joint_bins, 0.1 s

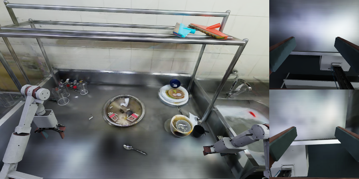R joints 114 -71 -81 -117 21 126 3, 455 -419 118, 28 -2 -96, -4 -100 1, 78. L joints -114 -86 102 -113 -12 135 -20, 526 411 135, 1 0 -100, 4 -100 0, 78. Torso joints 613. Base. Camera 111 -3 760, 81 -1 -58, 0 -100 2

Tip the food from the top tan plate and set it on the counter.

128 128 128 128 128 128 128 254 128 128 128 128 128 128 128 255 128 132 128 128
